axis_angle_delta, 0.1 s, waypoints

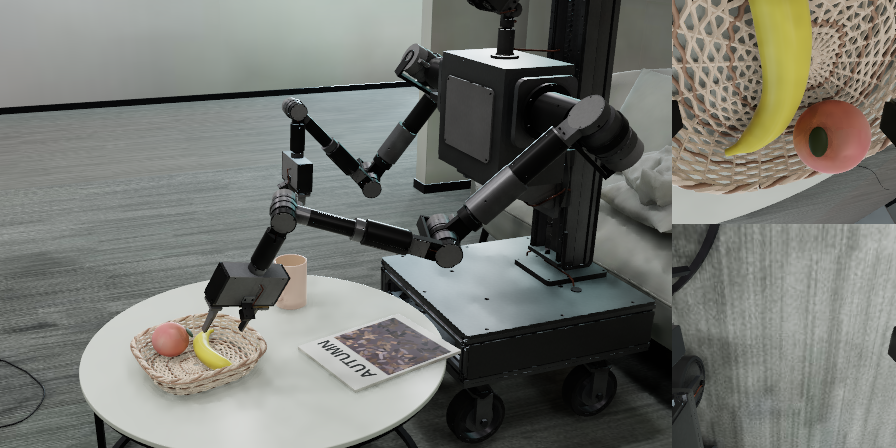R 403 -416 120, 4 0 -100, 1 -100 0, 82. L 747 186 101, 37 -33 -87, 92 29 28, 82. Camera 1035 1678 878, -32 -88 -34, -94 34 0

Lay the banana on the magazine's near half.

right position: 0.0 0.0 0.0; rotation: 0.52 -0.32 0.80 0.1
left position: 0.3 -0.3 -0.3; rotation: 0.45 -0.15 -0.88 0.6; gripper: 5.2
